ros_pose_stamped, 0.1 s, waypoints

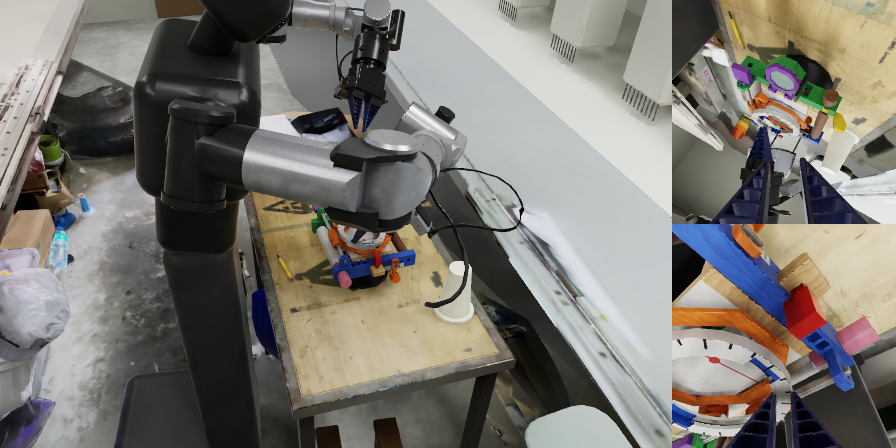R 263 -64 140, -38 10 -92, -46 -89 10, 12. L 314 241 233, -26 -69 -67, 84 18 -51, 23. Camera 113 -981 905, 9 78 -62, 99 -12 0
right_pose: {position: {x: 0.2633, y: -0.0636, z: 0.1404}, orientation: {x: 0.950, y: -0.240, z: -0.202, w: 0.000}}
right_gripper: {position: 0.0120}
left_pose: {position: {x: 0.3144, y: 0.2408, z: 0.2329}, orientation: {x: 0.503, y: 0.764, z: -0.393, w: 0.088}}
left_gripper: {position: 0.0227}

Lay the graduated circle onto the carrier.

right_pose: {position: {x: 0.2703, y: -0.0616, z: 0.1397}, orientation: {x: 0.949, y: -0.242, z: -0.204, w: 0.000}}
right_gripper: {position: 0.0000}
left_pose: {position: {x: 0.3148, y: 0.2401, z: 0.2330}, orientation: {x: 0.502, y: 0.764, z: -0.395, w: 0.089}}
left_gripper: {position: 0.0223}
